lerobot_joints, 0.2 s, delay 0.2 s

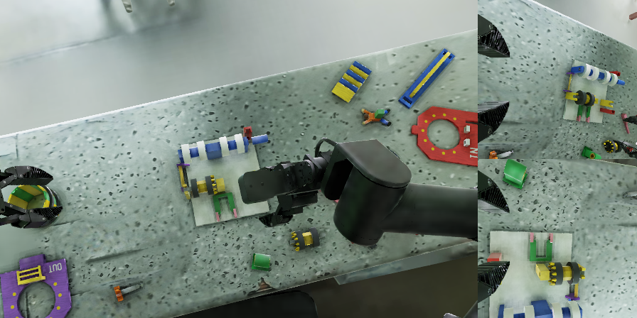R joints -56 -56 62 -142 -19 71 53, 342 -95 119, 6 39 -92, 99 5 9, 61. L joints -94 90 -91 -119 43 33 -61, 400 300 211, 14 -56 -82, -97 -25 0, 55. Camera 148 -13 1018, 31 -5 -95, -17 -99 0
{"right_j1.pos": -55.7, "right_j2.pos": -55.8, "right_j3.pos": 61.8, "right_j4.pos": -141.7, "right_j5.pos": -19.0, "right_j6.pos": 70.8, "right_j7.pos": 53.0, "right_grip.pos": 58, "left_j1.pos": -94.3, "left_j2.pos": 90.1, "left_j3.pos": -90.5, "left_j4.pos": -118.8, "left_j5.pos": 43.1, "left_j6.pos": 33.3, "left_j7.pos": -61.0, "left_grip.pos": 52}

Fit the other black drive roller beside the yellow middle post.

{"right_j1.pos": -54.9, "right_j2.pos": -64.8, "right_j3.pos": 61.4, "right_j4.pos": -147.3, "right_j5.pos": -20.2, "right_j6.pos": 69.2, "right_j7.pos": 55.3, "right_grip.pos": 59, "left_j1.pos": -94.3, "left_j2.pos": 90.1, "left_j3.pos": -90.5, "left_j4.pos": -118.8, "left_j5.pos": 43.1, "left_j6.pos": 33.3, "left_j7.pos": -61.0, "left_grip.pos": 53}
